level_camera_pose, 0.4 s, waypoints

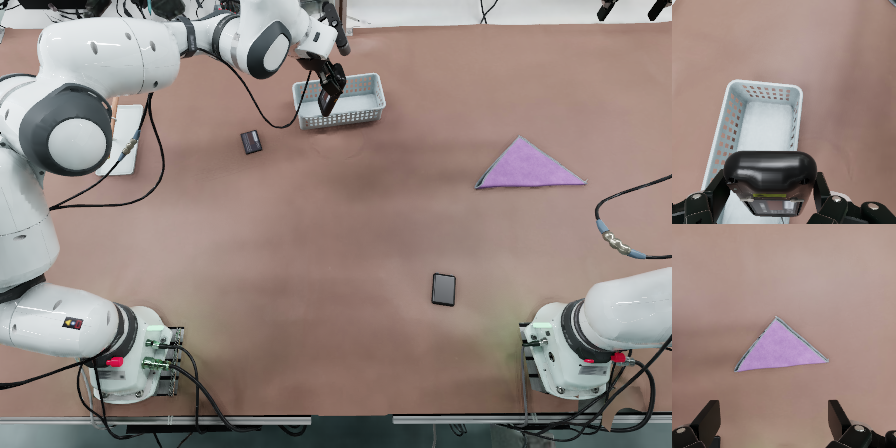R 554 583 640, 3 99 -10, 100 -3 -2, 88. L -7 841 712, 39 91 13, 27 2 -96, 70. Camera 1036, 0 94 35, 100 0 0
R639646410503599490600497498088 L498710428539591513527502404070

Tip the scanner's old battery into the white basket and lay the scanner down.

L505702437553584510518500402029
